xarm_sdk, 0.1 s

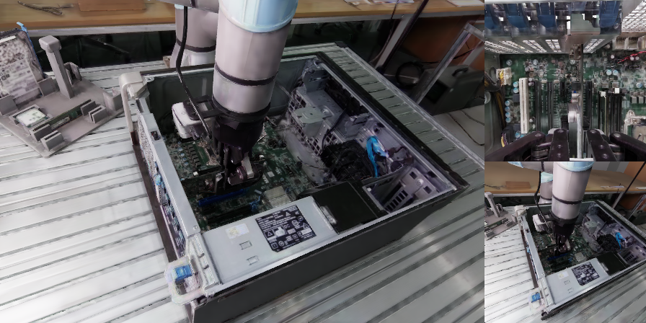R 454 -106 93, 1 0 -100, -100 0 -1, 16. Camera 720 -272 494, -55 38 -75, 42 89 15
arm.set_servo_cartesian([453.6, -105.8, 93.3, -179.6, 0.2, -90.2])
arm.set_gripper_position(149)

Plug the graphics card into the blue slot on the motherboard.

arm.set_servo_cartesian([453.1, -106.7, 90.4, -179.6, 0.2, -90.2])
arm.set_gripper_position(4)
